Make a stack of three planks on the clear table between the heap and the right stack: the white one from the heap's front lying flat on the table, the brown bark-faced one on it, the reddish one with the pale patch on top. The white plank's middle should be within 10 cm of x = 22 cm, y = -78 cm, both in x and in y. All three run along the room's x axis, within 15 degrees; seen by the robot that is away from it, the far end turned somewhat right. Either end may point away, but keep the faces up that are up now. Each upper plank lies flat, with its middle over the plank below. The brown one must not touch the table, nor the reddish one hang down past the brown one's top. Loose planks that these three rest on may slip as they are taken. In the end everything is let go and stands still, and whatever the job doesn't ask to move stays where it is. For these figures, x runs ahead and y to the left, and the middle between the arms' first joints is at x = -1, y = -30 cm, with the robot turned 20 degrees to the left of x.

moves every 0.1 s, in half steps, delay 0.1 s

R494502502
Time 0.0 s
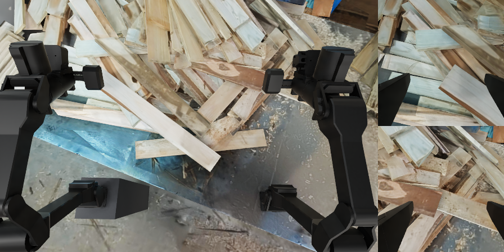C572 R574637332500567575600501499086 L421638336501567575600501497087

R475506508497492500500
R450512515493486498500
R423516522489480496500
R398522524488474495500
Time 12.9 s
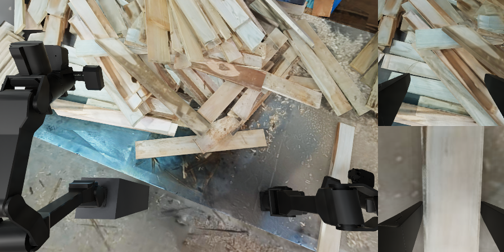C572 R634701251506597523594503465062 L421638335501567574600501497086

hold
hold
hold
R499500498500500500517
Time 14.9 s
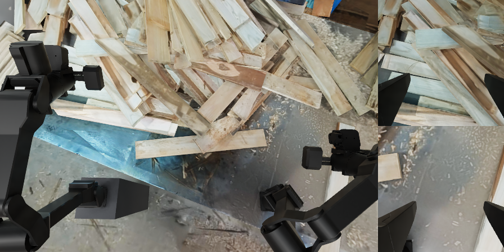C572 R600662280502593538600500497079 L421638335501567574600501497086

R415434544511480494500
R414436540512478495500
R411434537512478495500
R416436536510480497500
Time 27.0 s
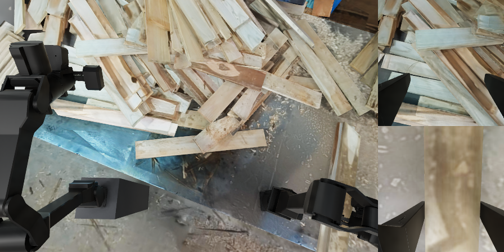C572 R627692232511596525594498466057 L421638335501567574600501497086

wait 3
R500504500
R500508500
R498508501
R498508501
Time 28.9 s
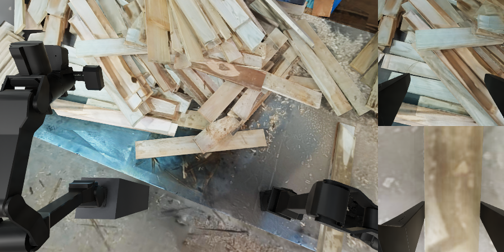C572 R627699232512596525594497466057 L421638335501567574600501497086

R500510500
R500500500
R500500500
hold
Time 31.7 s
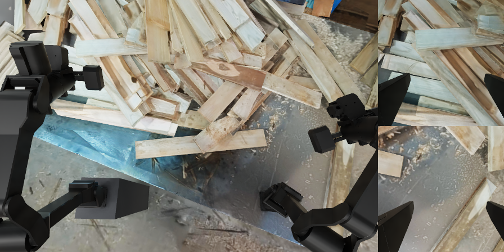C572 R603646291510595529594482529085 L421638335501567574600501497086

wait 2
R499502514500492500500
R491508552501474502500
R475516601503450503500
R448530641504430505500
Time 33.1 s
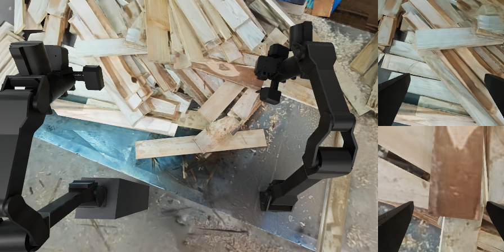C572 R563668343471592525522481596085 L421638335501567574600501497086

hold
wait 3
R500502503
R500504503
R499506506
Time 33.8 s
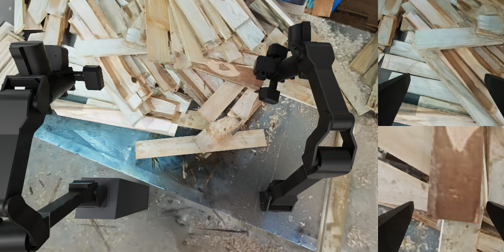C572 R563668344471592526523481595085 L421638335501567574600501497086

R499506506
R499506506498500501500
R498508507
R498508507
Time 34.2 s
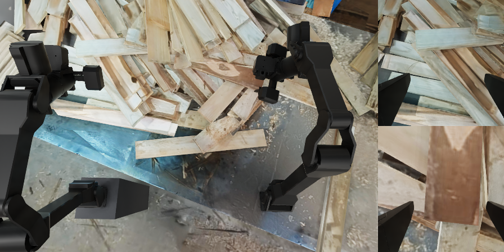C572 R563669345470592525523481596085 L421638335501567574600501497086

R498508504
R497510503
R496510501
R497508503
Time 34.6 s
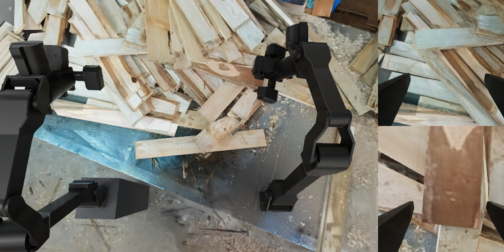C572 R562671345470592525523481596085 L421638335501567574600501497086

R498508504
R498508504
R497510503
R497510503
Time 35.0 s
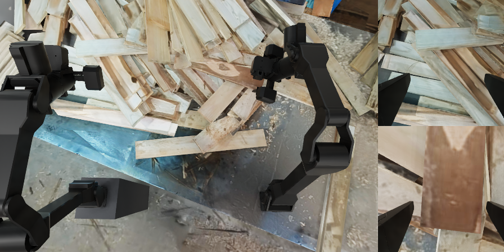C572 R562672346470592525523481596085 L421638335501567574600501497086

R498508501
R501506502500502500469
R500504503500502500469
R498502501500502500482
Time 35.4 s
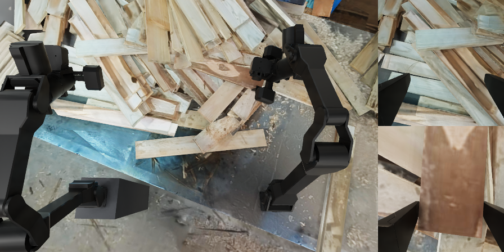C572 R561673346470592525523482596069 L421638335501567574600501497086

R498500501500500500486
R500500503500500500486
R500500503500500500486
hold
hold
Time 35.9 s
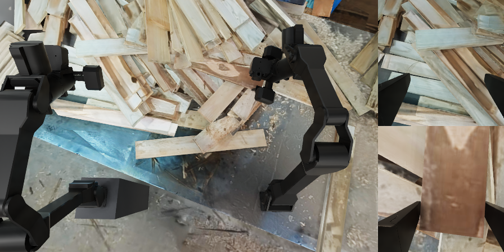C572 R561673346470592525523482596069 L421638335501567574600501497086

R509502495
R518498488500498500490
R523498484500494500490
R523498481499492498490
R523496481499492498490
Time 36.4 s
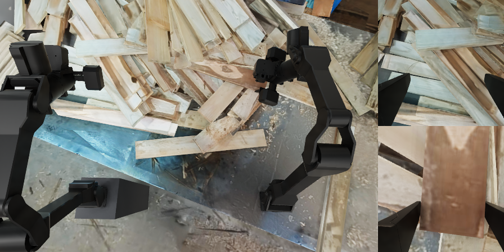C572 R566674343470592524521482596068 L421638335501567574600501497086

R523496481500490500490
R522496482501490502490
R523496481500490500490
R522496482500490500490
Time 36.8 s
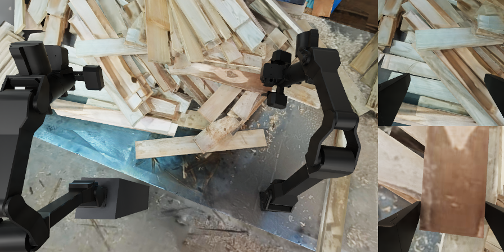C572 R570673340468592522514482597068 L421638335501567574600501497086

R522494482500488500490
R522490482502490499490
R522488482502494499490
R521476478
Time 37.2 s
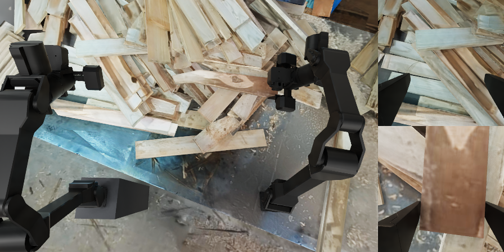C572 R574672337467592520508482598068 L421638335501567574600501497086

R520468473500502500490
R527454467501508502490
R536444462503512500490
R554438455502518499490
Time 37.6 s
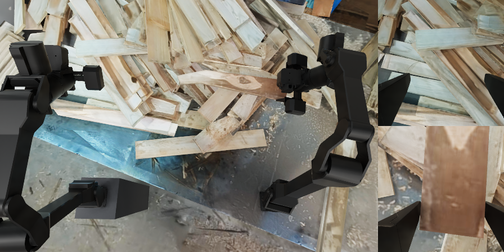C572 R580664331468592522513481597068 L421638335501567574600501497086

R567434452502524499490
R572438456503526497490
R568444460503526497490
R557454469503522497490
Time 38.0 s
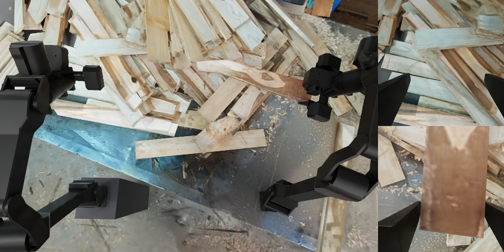C572 R594652322474592528530480593068 L421638335501567574600501497086

R550460472502518499490
R526476484502510499490
R506490495
hold
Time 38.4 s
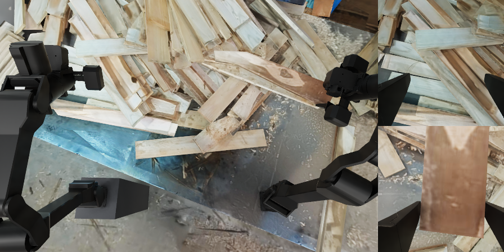C572 R601647319477592531537478590068 L421638335501567574600501497086

hold
hold
hold
R505500496
R518506490498506501490
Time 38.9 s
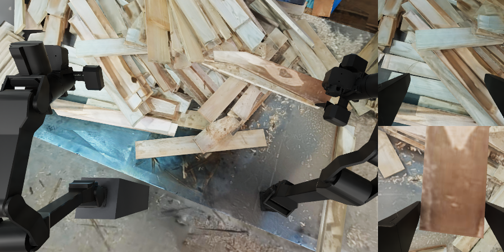C572 R601646319477592531537478590068 L421638335501567574600501497086

R539514478497514500490
R557522466496522501490
R573530453496528501490
R581534438493534501490
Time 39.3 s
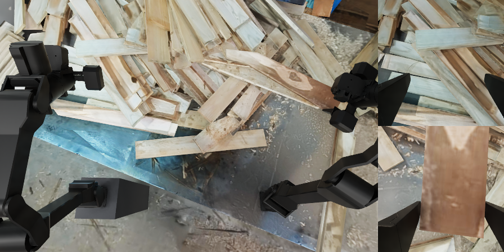C572 R611650313481593532550481585068 L421638335501567574600501497086

R588540422493540501490
R587544405491544502490
R583548390493548504490
R574550376491550505490
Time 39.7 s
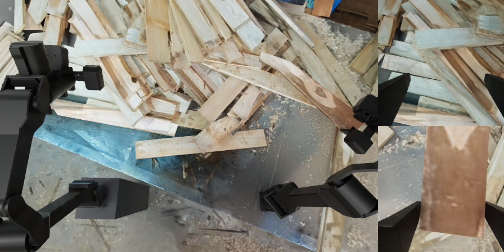C572 R629659294489594531573486567068 L421638335501567574600501497086

R564552367491552505490
R548554360492554506490
R531556355492554506490
R512556355494554508490
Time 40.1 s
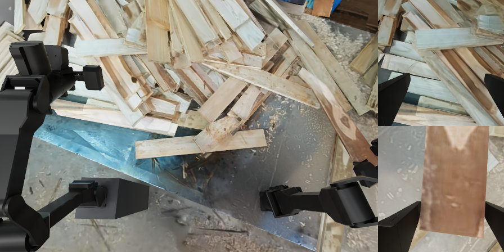C572 R639669266497596529593492535068 L421638335501567574600501497086

R496552360494552508490
R481550370496550508490
R469548381496548508490
R457546395496546508490
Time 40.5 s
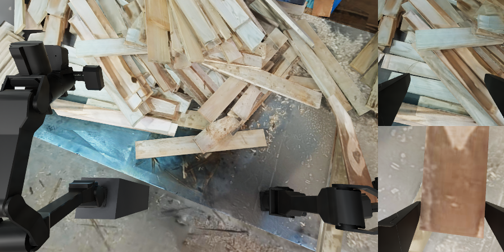C572 R636679240501597526600498501068 L421638335501567574600501497086

R453542412498542507490
R453536427498536507490
R456530443499530506490
R463524458499524506490
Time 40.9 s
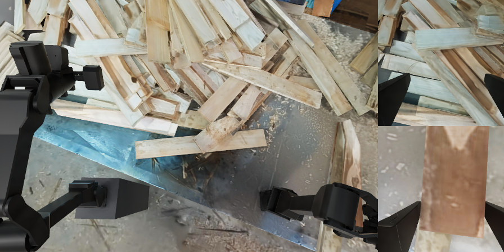C572 R627687225503597524597503474068 L421638335501567574600501497086

R473518470500518503490
R483510483500510503490
R492504494
hold
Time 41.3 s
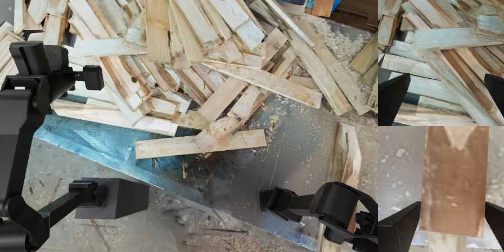C572 R623689220504597523594504466068 L421638335501567574600501497086

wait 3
R500506500
R500508500
R498510501
R500510500
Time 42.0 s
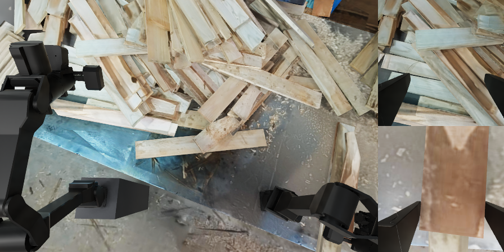C572 R623690221504597524594505466068 L421638335501567574600501497086

R500508500
R500508500
R500510500
R499510498
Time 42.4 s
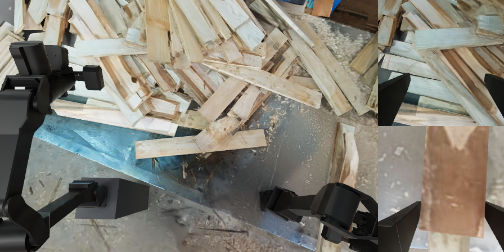C572 R623692221504597524594505466068 L421638335501567574600501497086

R500508500
R500508500
R500510500
R500510500
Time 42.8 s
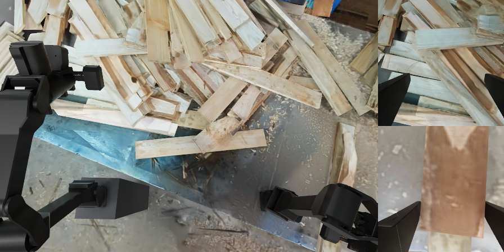C572 R623694221504597524594505466068 L421638335501567574600501497086

R500508500
R500508500
R500510500
R502510499
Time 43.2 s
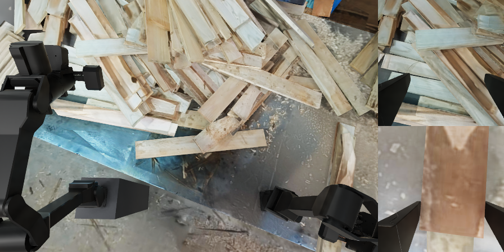C572 R623695221504597524594505466068 L421638335501567574600501497086

R500508500
R500500500
R500500500
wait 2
R500502500500500500517
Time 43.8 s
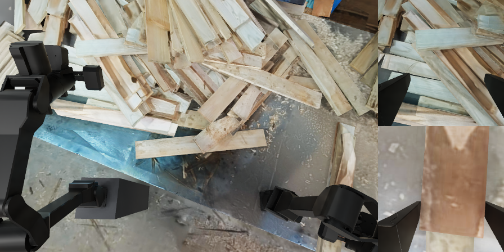C572 R623696221504597524594505466068 L421638335501567574600501497086

R500500500500500500517
R500494500500500500514
R500486500
R502468499
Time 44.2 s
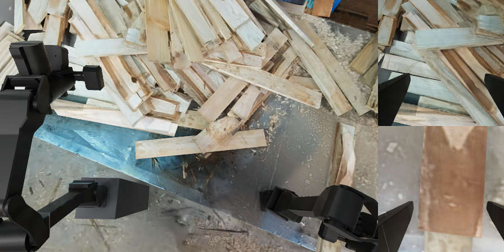C572 R623695221504597524594504466085 L421638335501567574600501497086

R500456500
R502436499
R500424500
R500420500
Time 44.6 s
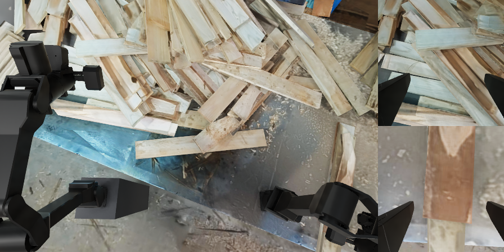C572 R624683220504597524594504466085 L421638335501567574600501497086

R498424501
R500456500
R500484500
hold
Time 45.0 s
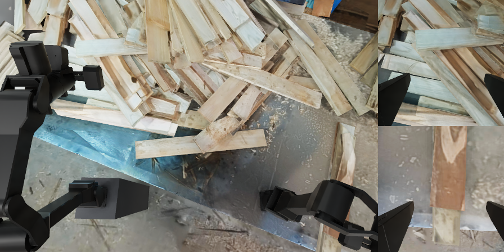C572 R623674220504597524594505466085 L421638335501567574600501497086

hold
hold
hold
hold
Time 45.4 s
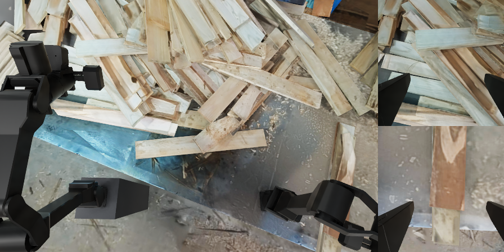C572 R623674220504597524594505466085 L421638335501567574600501497086

hold
hold
hold
hold
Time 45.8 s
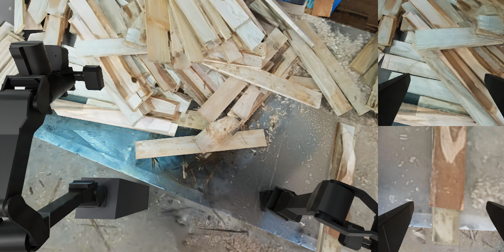C572 R623673220504597524594504466085 L421638335501567574600501497086

hold
hold
hold
hold
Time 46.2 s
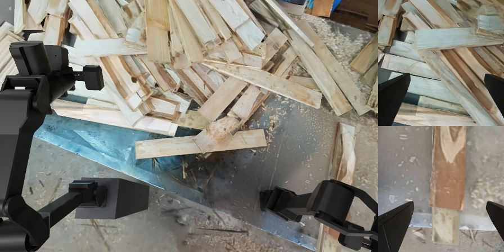C572 R623673220504597524594504466085 L421638335501567574600501497086

done
